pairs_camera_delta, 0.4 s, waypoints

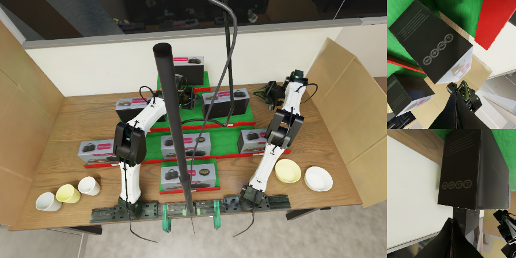R 317 -182 1003, -69 -12 71, -52 76 -39, 0. L 37 -148 974, 75 -6 65, 7 -98 -17, 0. Camera 972, -3 -54 -84

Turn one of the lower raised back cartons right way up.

R: position x=-5 y=-12 z=+6 rotation rx=-2.1 ry=-0.9 rz=+3.0 | L: position x=-12 y=-7 z=+19 rotation rx=-3.2 ry=+3.0 rz=-2.6
